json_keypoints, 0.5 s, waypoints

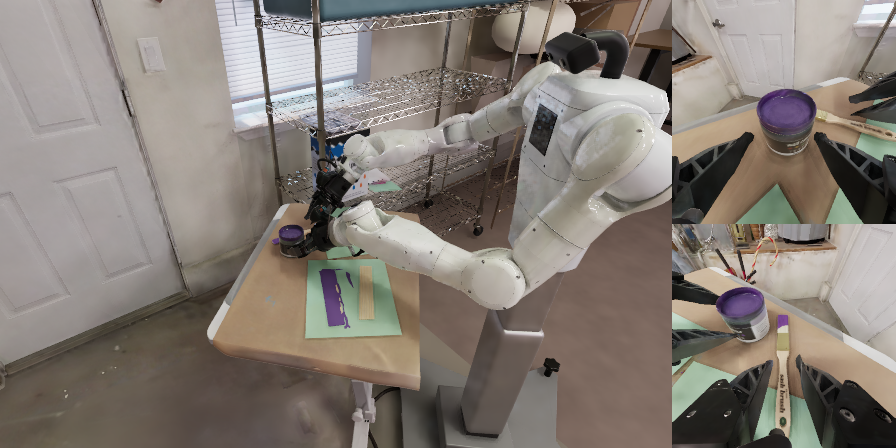R 598 -170 49, 57 41 -71, 59 -81 1, 29. L 597 -40 44, 73 -39 -57, -47 -88 -1, 84. Camera 386 803 666, 11 -83 -54, -99 -13 0
{"right": {"points": [529.2, -219.4, 133.4, 583.6, -149.8, 48.4, 612.6, -189.8, 48.7]}, "left": {"points": [509.9, 6.2, 111.6, 572.8, -85.8, 43.2, 622.0, 5.8, 44.2]}}

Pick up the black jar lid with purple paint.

{"right": {"points": [521.6, -237.4, 197.6, 575.8, -152.4, 123.8, 617.9, -207.3, 123.9]}, "left": {"points": [456.2, -2.9, 172.3, 495.6, -94.6, 87.5, 557.4, -9.7, 89.5]}}
